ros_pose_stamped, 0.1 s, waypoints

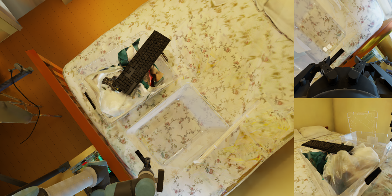R 324 -2 335, 0 -1 -100, -67 -74 1, 85. Camera 474 206 1301, 8 11 -99, 81 -58 0
pose: {position: {x: 0.3244, y: -0.0023, z: 0.3349}, orientation: {x: 0.933, y: -0.359, z: 0.003, w: 0.006}}
gripper: {position: 0.0849}

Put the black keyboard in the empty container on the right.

pose: {position: {x: 0.3492, y: 0.0352, z: 0.3367}, orientation: {x: 0.943, y: -0.329, z: 0.008, w: -0.045}}
